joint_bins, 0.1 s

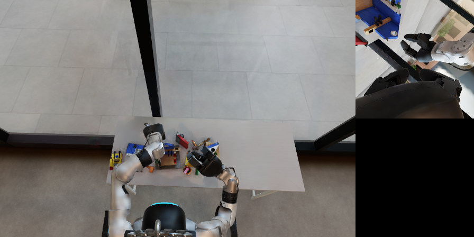R joints -21 -31 -15 -5 -67 -55 -40, 288 -94 292, 63 73 -28, -31 57 76, 19, tips -20 75 128, -20 99 122, -51 43 53. L joints -98 24 -85 29 -44 67 -4, 378 27 195, -17 -32 -93, 98 2 -19, 21, tips 19 67 125, 14 89 123, 47 33 51. Camera 31 -30 1110, 45 -1 -89, 0 -100 2

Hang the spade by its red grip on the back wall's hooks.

128 128 128 128 128 128 128 63 128 128 128 128 128 128 128 128 128 131 139 128 113 127 129 133 69 128 128 128 128 128 128 128 128 128
